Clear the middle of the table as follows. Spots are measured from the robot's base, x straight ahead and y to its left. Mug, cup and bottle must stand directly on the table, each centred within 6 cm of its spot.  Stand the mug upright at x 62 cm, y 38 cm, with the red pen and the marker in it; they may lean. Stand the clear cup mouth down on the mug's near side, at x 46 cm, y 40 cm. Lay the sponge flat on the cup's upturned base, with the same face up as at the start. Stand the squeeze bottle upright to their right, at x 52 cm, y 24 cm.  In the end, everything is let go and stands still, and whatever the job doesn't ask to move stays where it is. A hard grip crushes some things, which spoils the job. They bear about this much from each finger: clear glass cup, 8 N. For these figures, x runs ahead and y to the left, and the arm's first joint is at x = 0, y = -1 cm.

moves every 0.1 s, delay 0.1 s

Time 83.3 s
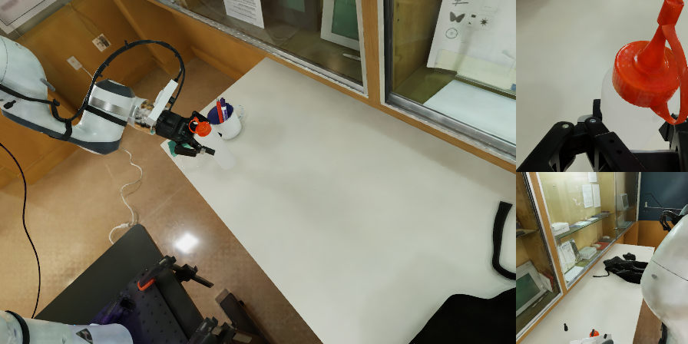C551 R417644385578557477471500404053e364516320

R503518506
R503511507
R502505507
R502503506
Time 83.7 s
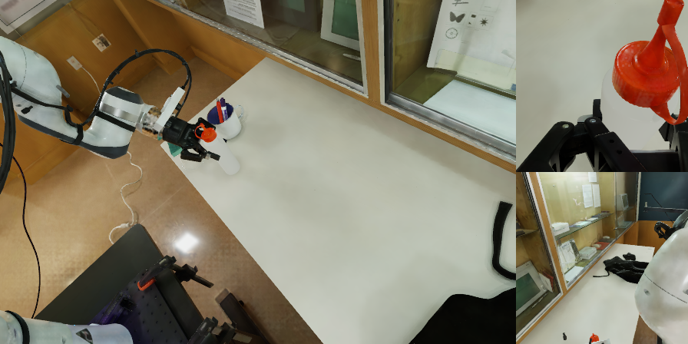C551 R418651385578557475471498404053e364522324

R502502504
R502502504
R502502503
R502502503
R501502503502501500535
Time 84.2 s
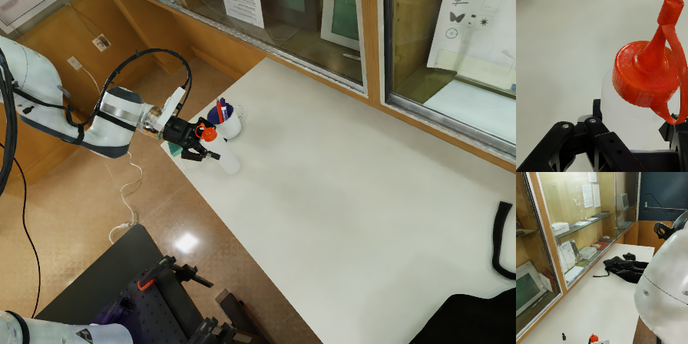C551 R418652386578557475471498404053e364522324

R500501502502501500535
R499501502502500500535
R499501501501500500529
R499501501501499500520
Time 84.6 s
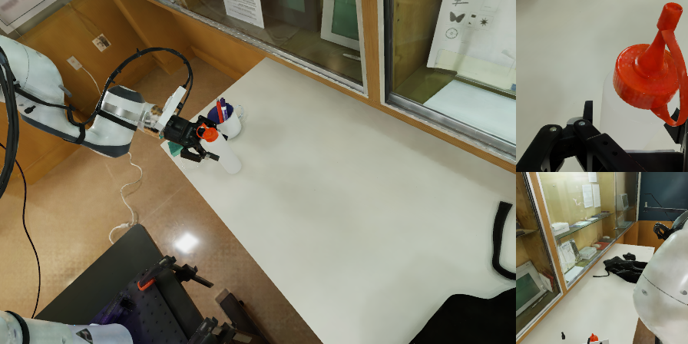C551 R418652386578557475470499405072e365523325

R499501501501499500512
hold
hold
hold
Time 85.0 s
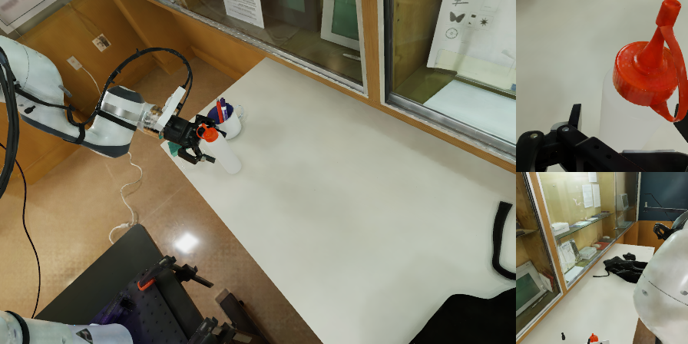C551 R418652386578557475470500405088e365523325

hold
hold
hold
hold
hold
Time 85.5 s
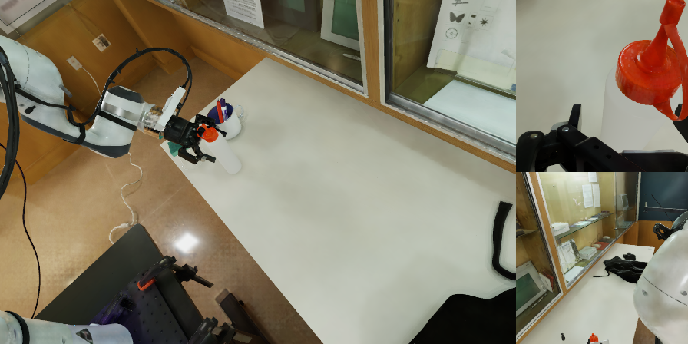C551 R418652387578557476470500404088e365523325

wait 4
R494497501
R489494503
R476488507
R465482510
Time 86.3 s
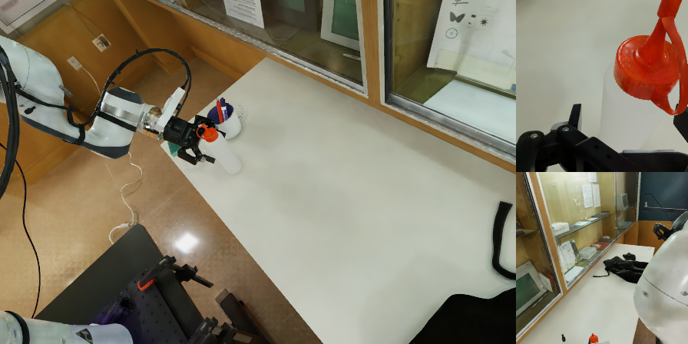C551 R417652387578558477471500404088e364523324

R456471513
R451462513498502499500
R454451511498503499500
R460443508497503499500
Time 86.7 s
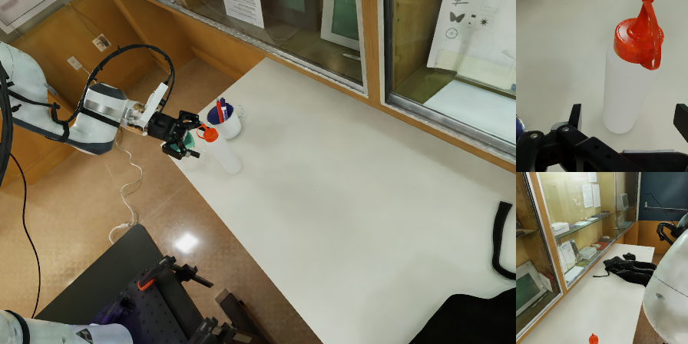C551 R407648391579558479473502404088e361521324

R472448503496503500500
R482456499496503501500
R491472496495502501500
R496485494495502501500
